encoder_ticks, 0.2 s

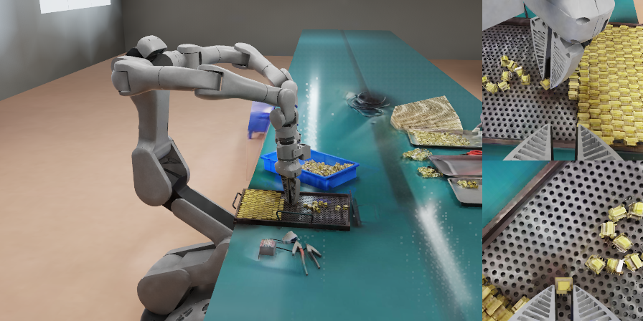R joints 11 -9 -114 -65 98 -63 6, 553 6 30, 9 11 -99, 83 -56 1, 14. L joints -7 70 105 -113 -54 33 -38, 502 111 103, 15 -56 -82, -97 -25 0, 24. Camera 949 -1673 815, -32 88 -34, 94 34 0
2174,1947,753,1305,3161,1329,2122,14,1968,2848,3247,761,1437,2422,1617,24

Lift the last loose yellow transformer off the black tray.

2216,1817,744,1128,3119,1425,2147,8,1968,2848,3247,761,1437,2422,1617,23
